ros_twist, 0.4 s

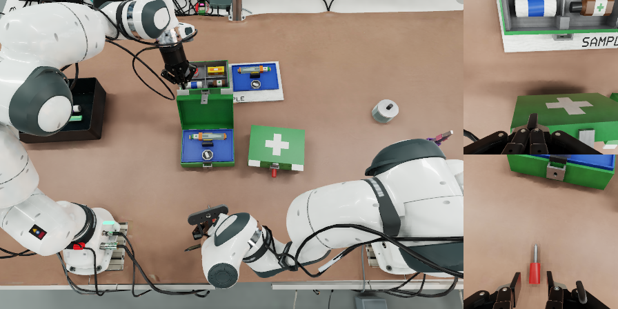R 20 105 46, 47 15 -87, 30 -95 0, 35. L 473 204 175, -39 -14 -91, 7 -99 13, 0. Camera -99 25 1034, 35 1 -94, 0 -100 -1

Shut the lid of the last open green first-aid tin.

right_twist: {linear: {x: 0.000, y: 0.000, z: 0.000}, angular: {x: 0.00, y: 0.00, z: 0.00}}
right_gripper: {position: 0.036}
left_twist: {linear: {x: -0.159, y: -0.003, z: 0.018}, angular: {x: 0.00, y: 0.00, z: 0.00}}
left_gripper: {position: 0.000}
